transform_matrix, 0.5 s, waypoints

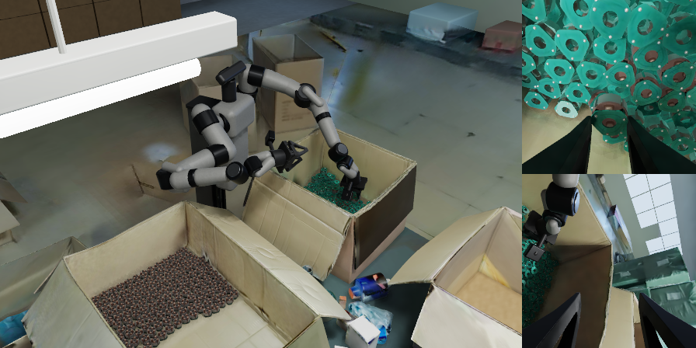R 445 -198 1221, 50 85 -19, 42 -5 91, 47. L 574 127 868, 12 23 -97, -99 -1 -13, 29. Base. Camera 959 -1471 2072, -39 73 -56, 88 47 0
right matrix: -0.761 0.419 0.495 0.445 0.527 -0.045 0.849 -0.198 0.378 0.907 -0.186 1.221; gripper: 0.047
left matrix: 0.041 -0.992 0.119 0.574 -0.973 -0.012 0.229 0.127 -0.226 -0.125 -0.966 0.868; gripper: 0.029
base: 0.000 0.000 0.000

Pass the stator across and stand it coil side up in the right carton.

right matrix: -0.762 0.418 0.495 0.445 0.527 -0.045 0.849 -0.198 0.377 0.907 -0.186 1.221; gripper: 0.048
left matrix: -0.410 -0.863 0.293 0.541 -0.903 0.430 0.004 0.093 -0.129 -0.263 -0.956 0.992; gripper: 0.023
base: 0.000 0.000 -0.001
